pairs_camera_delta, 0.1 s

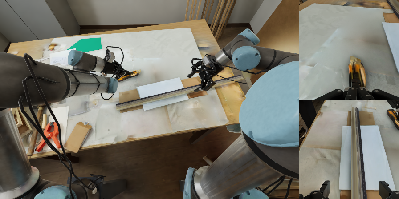R 222 -81 769, -54 51 67, -26 -86 45, 88. L -141 -167 897, 67 9 73, 36 83 -43, 0. Camera 755, -2 -46 -89

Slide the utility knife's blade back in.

R: position x=+0 y=+0 z=+0 | L: position x=-10 y=+5 z=+0 rotation rx=-0.3 ry=-0.4 rz=-0.2
